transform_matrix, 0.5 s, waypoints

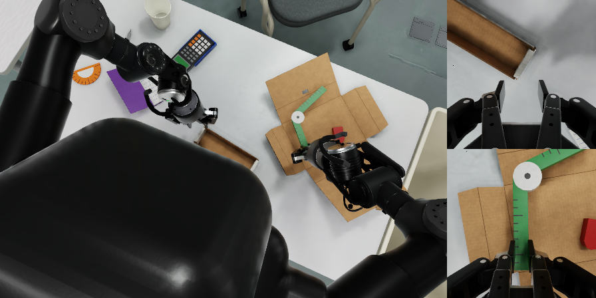R 338 -194 68, 21 19 -96, 68 -73 0, 18. L 268 111 75, -1 -16 -99, -40 90 -14, 45. Camera 89 -55 1047, 15 7 -99, 44 -90 0
right matrix: 0.705 0.678 0.206 0.338 0.652 -0.735 0.186 -0.194 0.278 0.003 -0.961 0.068; gripper: 0.018
left matrix: -0.915 -0.403 -0.006 0.268 -0.397 0.905 -0.155 0.111 0.068 -0.140 -0.988 0.075; gripper: 0.045

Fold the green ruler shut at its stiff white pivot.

right matrix: 0.092 0.996 0.021 0.302 0.952 -0.094 0.291 -0.074 0.292 -0.007 -0.956 0.101; gripper: 0.004
left matrix: -0.374 -0.928 0.005 0.295 -0.874 0.350 -0.335 0.132 0.309 -0.130 -0.942 0.080; gripper: 0.078
